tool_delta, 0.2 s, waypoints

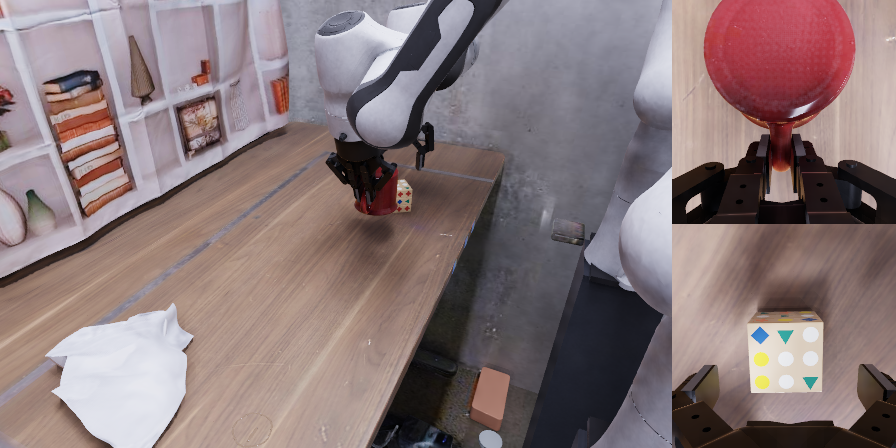R 139 417 984, 0 100 0, 98 0 18, 85. L 53 391 804, 14 94 31, 91 0 -42, 12. Camera 516, 0 49 87, 100 0 0

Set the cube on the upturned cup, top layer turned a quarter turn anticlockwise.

R500499500500500500500 L499500501500500500488
